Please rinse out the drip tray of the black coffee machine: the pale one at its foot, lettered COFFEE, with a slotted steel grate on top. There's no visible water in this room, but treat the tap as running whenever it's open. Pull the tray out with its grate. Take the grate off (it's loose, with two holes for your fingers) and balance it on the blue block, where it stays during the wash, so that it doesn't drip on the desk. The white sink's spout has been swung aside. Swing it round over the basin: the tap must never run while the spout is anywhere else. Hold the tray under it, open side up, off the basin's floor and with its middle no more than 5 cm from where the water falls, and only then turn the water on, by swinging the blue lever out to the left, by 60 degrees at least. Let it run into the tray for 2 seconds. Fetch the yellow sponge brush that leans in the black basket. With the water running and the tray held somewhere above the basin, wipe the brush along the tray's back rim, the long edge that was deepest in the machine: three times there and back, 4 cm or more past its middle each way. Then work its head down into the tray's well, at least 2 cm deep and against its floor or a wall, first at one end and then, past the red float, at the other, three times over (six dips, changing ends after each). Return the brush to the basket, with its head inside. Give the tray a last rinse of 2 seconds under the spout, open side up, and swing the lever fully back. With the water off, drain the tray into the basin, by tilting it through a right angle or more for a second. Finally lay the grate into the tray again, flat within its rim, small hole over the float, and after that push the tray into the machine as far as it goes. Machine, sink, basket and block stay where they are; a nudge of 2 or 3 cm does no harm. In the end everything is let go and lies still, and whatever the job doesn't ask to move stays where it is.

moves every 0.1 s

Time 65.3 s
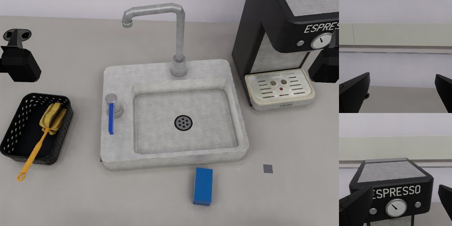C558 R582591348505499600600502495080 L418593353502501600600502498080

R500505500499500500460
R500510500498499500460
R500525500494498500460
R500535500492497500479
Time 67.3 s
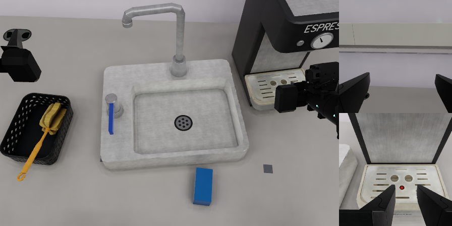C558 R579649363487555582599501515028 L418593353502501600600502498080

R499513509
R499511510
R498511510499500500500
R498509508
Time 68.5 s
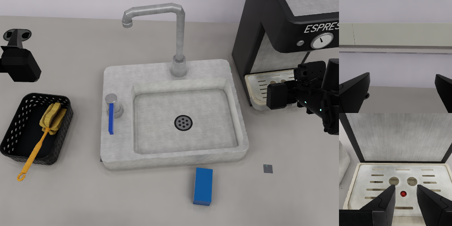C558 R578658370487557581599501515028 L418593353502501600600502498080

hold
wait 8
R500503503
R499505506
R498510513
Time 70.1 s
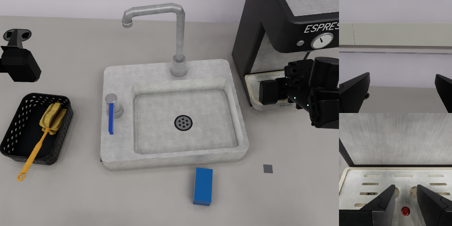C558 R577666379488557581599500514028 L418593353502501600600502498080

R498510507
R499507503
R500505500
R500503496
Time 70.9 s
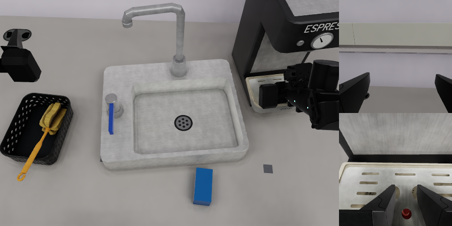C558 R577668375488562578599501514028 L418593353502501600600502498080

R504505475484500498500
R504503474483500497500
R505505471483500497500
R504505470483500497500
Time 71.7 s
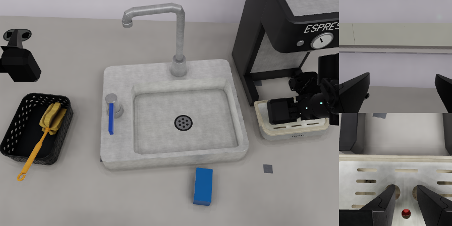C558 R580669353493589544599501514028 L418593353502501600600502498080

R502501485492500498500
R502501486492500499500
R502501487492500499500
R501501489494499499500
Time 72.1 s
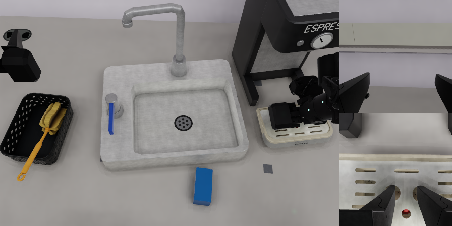C558 R581670348494594534599501513028 L418593353502501600600502498080

R502500493496500499500
R502499493496500499500
R501498494496500499500
R501498493496500500500
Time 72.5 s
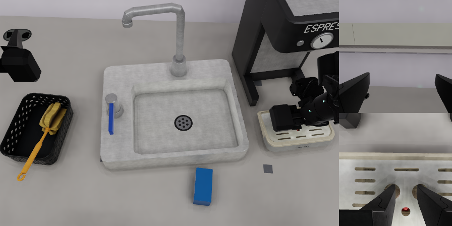C558 R581669345495596529599501514028 L418593353502501600600502498080

R501498496
R499499498
R500498500
hold
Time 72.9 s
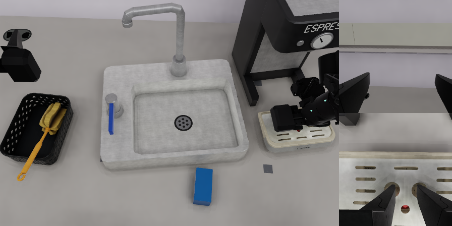C558 R582669344495596528599501513028 L418593353502501600600502498080

hold
hold
hold
R500499500500499499480 L503501501500501500470
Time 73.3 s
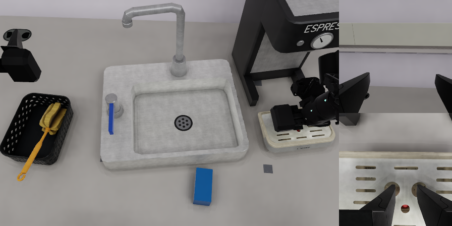C558 R582669344495596528599501513024 L418593353502501600600502498075

R499500500499499500480 L506503502500501500470
R500499501500500500488 L509504502500501500481
R500500500500500500495 L512505502500502500500
R499499499500500500495 L516507504500503500500
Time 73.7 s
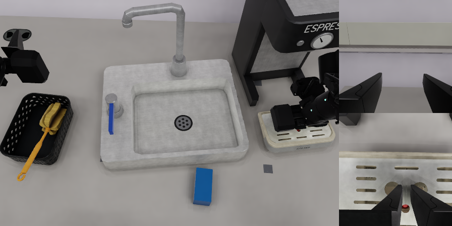C558 R582669344495596527599501514013 L422595353505501600600502495051

R500496500500500500495 L520509505500504500500
R497489498 L524510506499504500500
R494484496 L526512506499504500500
R485482489500502500490 L527511506500505500500
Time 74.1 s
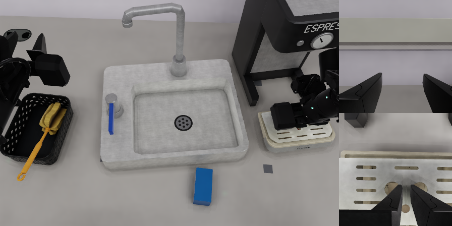C558 R580664343495596528599501514013 L432599356511502599599502489051

R478481484500503500490 L528512506500505499500
R483488487 L518508504
R481492486500502500490 L515506504500502500500
R476494482500504500490 L517506505500503500500
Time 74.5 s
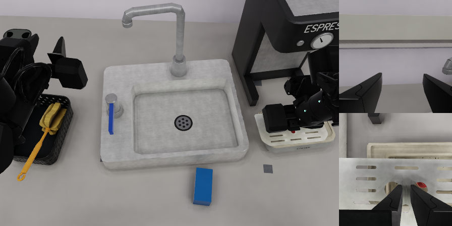C558 R572659338497596528599501510013 L440602357516502599599502484051

R471493478500504500490 L520508506500504500500
R472495478500504500490 L520507506500504500500
R472498478500504499490 L519508506500503500500
R470499478500505500490 L520507506500503500500
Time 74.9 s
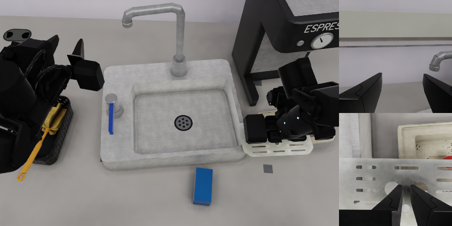C558 R560658329499596528600500505013 L448605359521502598598501479051

R482500486499503500490 L512505504
R483501487500503500490 L512504505500502500500
R477502482500504500490 L515505507500502499500
R470503477500505500490 L519507508500503500500
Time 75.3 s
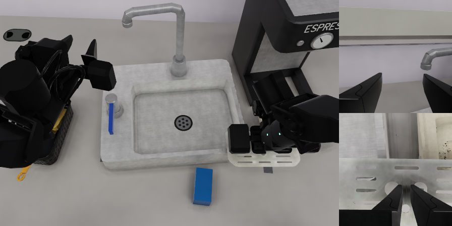C558 R551658322501596528600499499013 L454607362524502597597501476051

R481501486500503500490 L512504505
R482501486500503500490 L510504505500502500500
R477502482500504500490 L513505507
R470503477500504500490 L517506508500503500500
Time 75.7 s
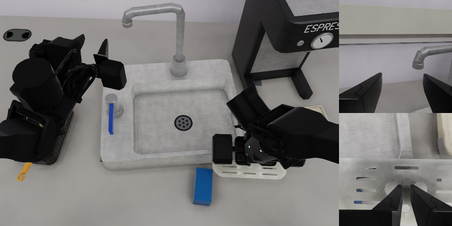C558 R542659316503596528600499494013 L460609364527502596596501473051

R482502486 L511503505
R482502486500502500490 L508503505
R477502482500503499490 L511504506500501500500
R472502479500503499490 L512504507500502500500
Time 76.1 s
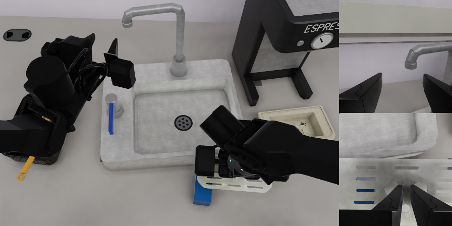C558 R533660309504596528600498491013 L464611366529502596596501471051

R481501486 L508502505
R486501490500502500490 L506502504
R486501490 L505502503
R486501489 L505502503500501500500
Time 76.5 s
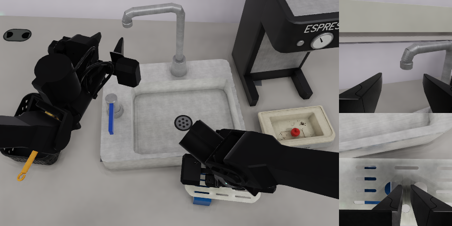C558 R527660305505596528599498488013 L467612368530502595595501470051

R489501492 L504501502
R491501494 L503501502
R493500495 L502501502
R494500496 L502501502
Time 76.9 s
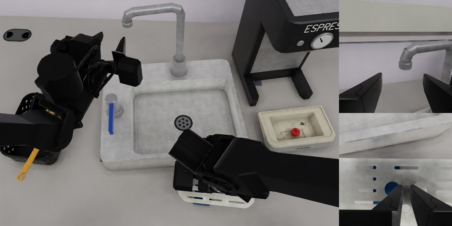C558 R524661302506596528599498489013 L467612368531502595595501469051

R495500496 L503501502
R495500497 L503501502
R496501497 L504502502500501500500
R495501497 L503502502
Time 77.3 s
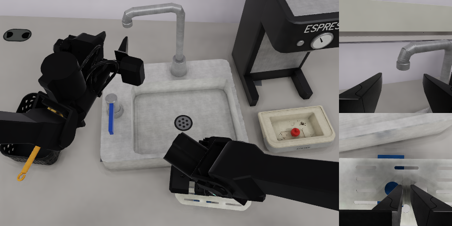C558 R522661301506596528599497489013 L469613369531502595595501469051

R497500498 L502501501
hold
hold
hold
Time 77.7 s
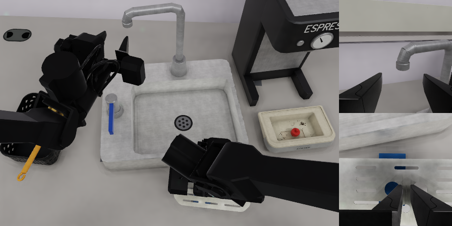C558 R521661301506596528599497488013 L469613369531502595595501469051

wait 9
R499505498499500501490 L505503512
R498508498498500501490 L509504523
R499507498 L507504518
R500506499 L506502515
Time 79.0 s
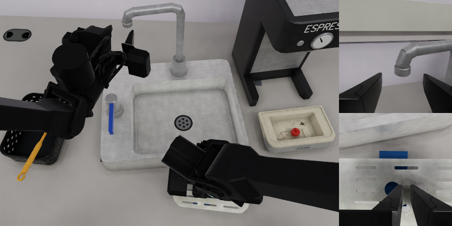C558 R521663300505596527599498489013 L472614376531502595595501469051

R500507499499500501490 L506502516
R500508499 L507502517
R500506499 L505502514
R500505500 L504501511
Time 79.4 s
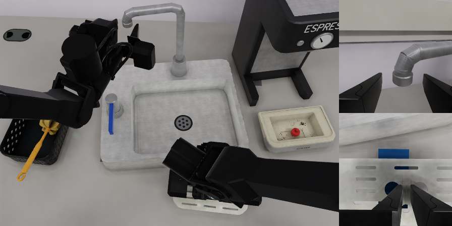C558 R521665300504596526599499488013 L474615382531502595595501469051

R500504500499500500490 L503502508
R500503500 L502500507
R500502500 L502501506
R500502500 L503500505
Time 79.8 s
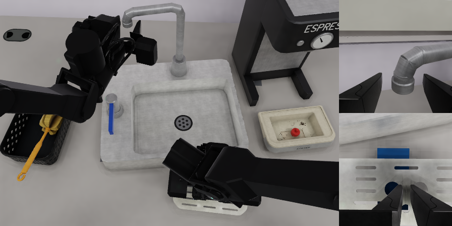C558 R521666300504597525599499488013 L475615385531502595595501469051

R501503499 L502500505
R500502500 L502500506
R500502500 L502501505
L501501502
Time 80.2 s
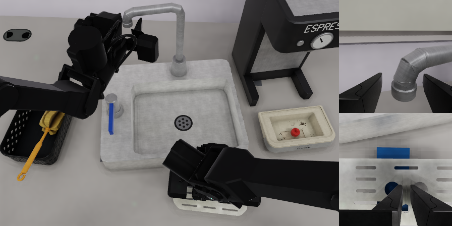C558 R521667300504597525599498488013 L476615386531502595595501469051

hold
hold
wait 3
R501500500500500500529 L500500500500501500466
R500500500500500500529 L500500500500501500466
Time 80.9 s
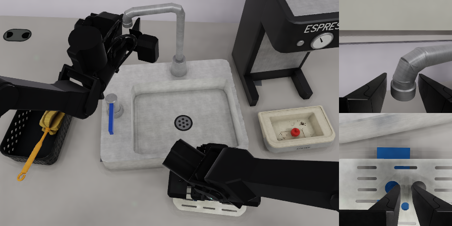C558 R521667300504597525599499488027 L476615386532502595595501468031

R500501500500500500523 L499500501500500500477
R500500500500500500505 L500500500500500500494
L500500500500500500495
L500500500500500500495
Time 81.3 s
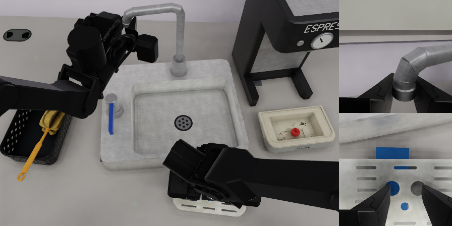C558 R521667300504597525599499488040 L476615386532502595595501468022

L500499500500500500505
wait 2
R500495500
R501492500
R502487502501498500500 L500500499
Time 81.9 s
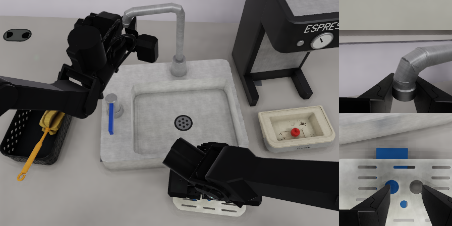C558 R521665300504597525599499488040 L476615386532502595595501468022

R505484503501496501500 L501499497
R511485506502491501500 L502501495
R516489508503487501500 L502502494
R522494510504483502500 L504501489500502500500
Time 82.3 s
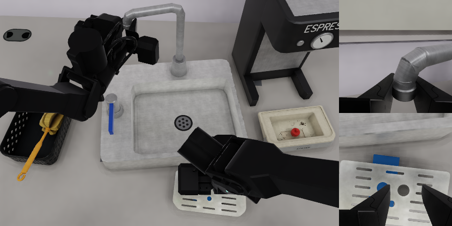C558 R526660302499596528600501502040 L476615385532502595595501468022

R524496512505481502500 L506500486
R526497512505480502500 L507501484500503500500
R525497512505480502500 L508501484
R525497512506480503500 L510502482500503500500
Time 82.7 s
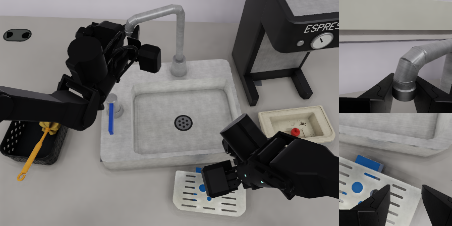C558 R536659307487594533596503529040 L478615379534502594594501466022

R525497512505480502500 L512502482500504500500
R526497512505480502500 L513501482500504500500
R526497512505480502500 L514500483500504500500
R525497512505480502500 L516501484500504500500
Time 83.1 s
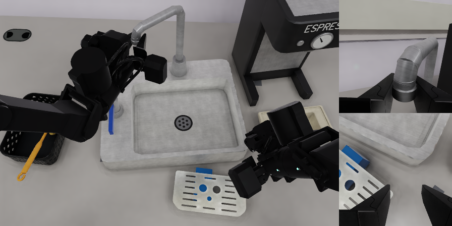C558 R546657312474591533584505554040 L483615372538502592592501462022

R525497512506480502500 L516501484500503500500
R526497512506480503500 L517500485500503500500
R526498512505479503500 L518500485500504500500
R527499514504480503500 L519501487500504500500
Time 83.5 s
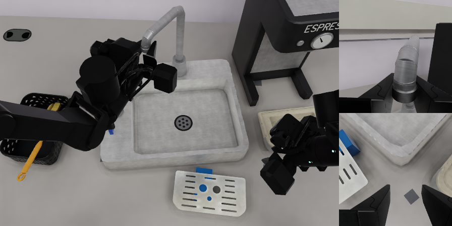C558 R556656317460587530566504575040 L489615367542502591591500458022

R527501513503480504500 L519501488500503501500
R530503514503480505500 L520499490500503500500
R531504514502480506500 L520500491500504500500
R531505514502480505500 L521500492500504500500
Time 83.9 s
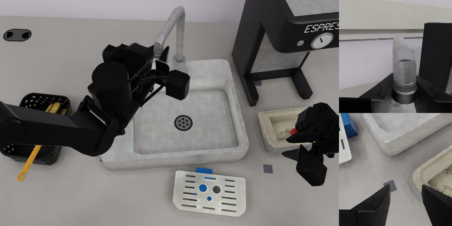C558 R568657322446582520542505590040 L496615363545502589589501455021

R530505514502480505500 L521500493500503500500
R530504514502480506500 L522500494500503500500
R531504514502480506500 L520500495500503500500
R519503507501488503500 L513499497
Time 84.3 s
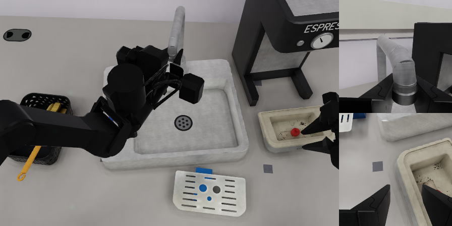C558 R579659327436577507517504598040 L503615361548502588588501452021

R516502507501490503500 L510500498
R518503509501489503500 L511499498500502500500
R520502508501488503500 L512500498
R511502504500493502500 L508501498
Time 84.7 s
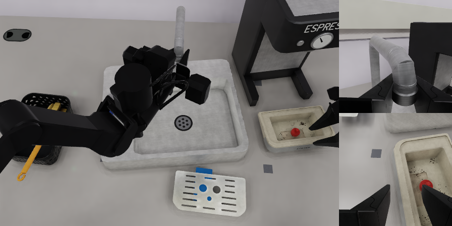C558 R586660330433574499503503600040 L506615361549502587587501451021

R509502504500494501500 L507500498500502500500
R509501504501494502500 L506500498
R510501504501494502500 L506500498
R508501503501495501500 L506500498
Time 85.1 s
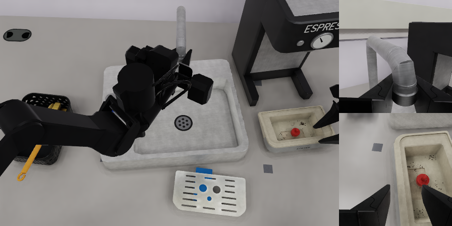C558 R589661332431572495495502600040 L507615361549502587587501451021

R506501503500496501500 L506500498
R504501501500497501500 L505500499500502500500
R505501501500497501500 L505500498
R506501502500497500500 L506500498
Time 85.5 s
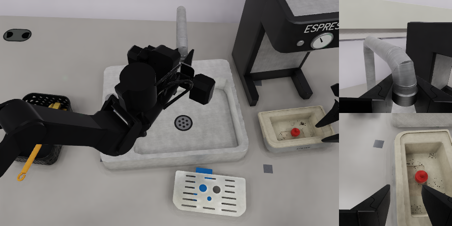C558 R591661333430571492491502600040 L508615361550502587587501450021

R506501503500496501500 L506500498
R503501501 L505500498
L504501498
L503500498
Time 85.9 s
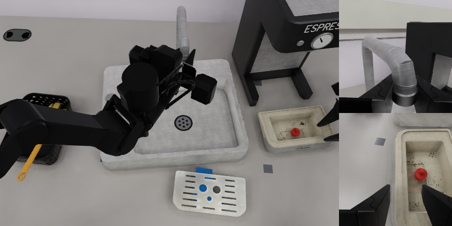C558 R592662333430571490488502599040 L509615361550502587587501450021

L503500498
L503500498
L502500498
L502501499
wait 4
R499504499 L500501499500501500540
R498508498 L500501499500501500540
R496515496 L497500498500500500529
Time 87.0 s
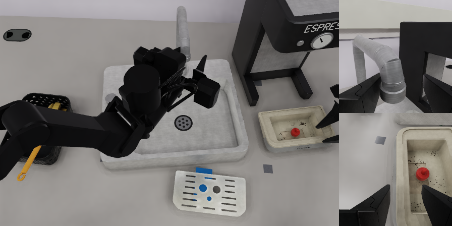C558 R592664332430571490488502599040 L511615359553502585585500447055

R494520496 L492500497500498500509
R494517497 L491501488
R496511499 L490501484
R497507500 L490501485
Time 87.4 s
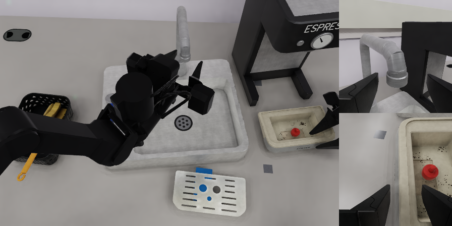C558 R590670331430571490488502599040 L508615355552502585585500447060

R498506499 L491500488
R498504500 L493500492
R498503500 L494501494
R498503500 L494501494
